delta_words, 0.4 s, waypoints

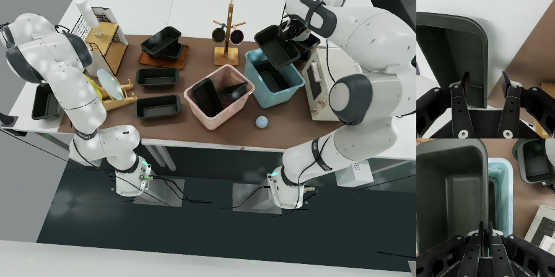R 384 646 808, -4 99 14, 94 -1 34, 8. L -843 862 719, -19 90 -39, 93 29 21, 49. Camera 951, 1 91 42, 100 -1 0

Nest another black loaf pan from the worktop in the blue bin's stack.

R right 19 down 6 near 10 tipaway 1 ccw 2 close 8 L right 0
